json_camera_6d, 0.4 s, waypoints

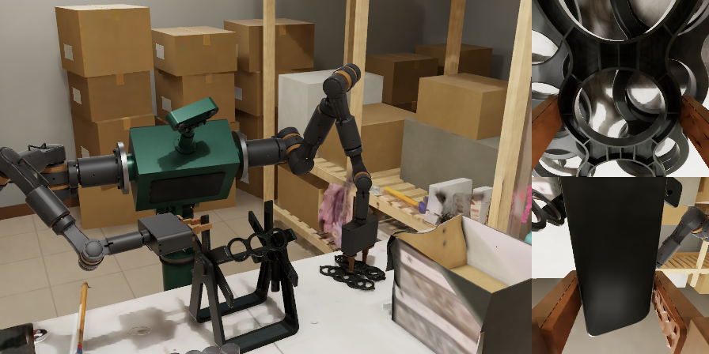R -158 119 1453, 86 -18 48, -51 -28 81, 33. L 296 279 1846, -1 94 35, 71 -24 66, 59. Base. Head 19 44. Camera 932, 0 -94 -34
{"right": {"position": [-0.158, 0.119, 1.453], "rotation": [0.010, 0.943, 0.333, -0.515, -0.281, 0.810], "gripper": 0.033}, "left": {"position": [0.296, 0.279, 1.846], "rotation": [-0.701, -0.253, 0.666, 0.713, -0.239, 0.659], "gripper": 0.059}, "base": [0.000, 0.000, 0.000], "head": [0.336, 0.764]}

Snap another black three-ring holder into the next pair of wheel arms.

{"right": {"position": [-0.157, 0.119, 1.451], "rotation": [-0.001, 0.937, 0.350, -0.515, -0.300, 0.803], "gripper": 0.026}, "left": {"position": [0.296, 0.274, 1.844], "rotation": [-0.701, -0.253, 0.666, 0.713, -0.239, 0.659], "gripper": 0.018}, "base": [0.000, 0.000, 0.000], "head": [0.335, 0.763]}
